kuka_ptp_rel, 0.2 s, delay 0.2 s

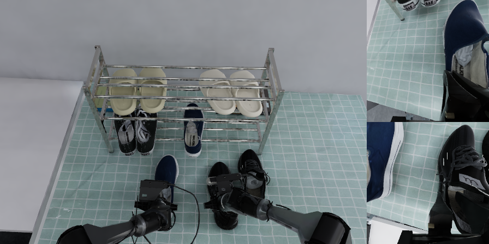R joints 53 98 -59 -16 39 53, 243 -24 77, 32 14 -94, 23 -97 -6, 35. L joints -53 74 -33 47 51 -81, 235 210 89, 54 21 -82, 5 -98 -22, 8. Camera -191 85 1126, 60 3 -80, 4 -100 0

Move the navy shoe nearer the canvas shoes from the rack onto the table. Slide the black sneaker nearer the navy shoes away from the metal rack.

R: PTP_REL {A1 0.05, A2 -0.03, A3 -0.08, A4 0.03, A5 0.16, A6 0.00}
R: GRIP(35.9)
L: PTP_REL {A1 0.02, A2 0.65, A3 0.75, A4 0.86, A5 -1.17, A6 -1.52}
L: GRIP(0.0)
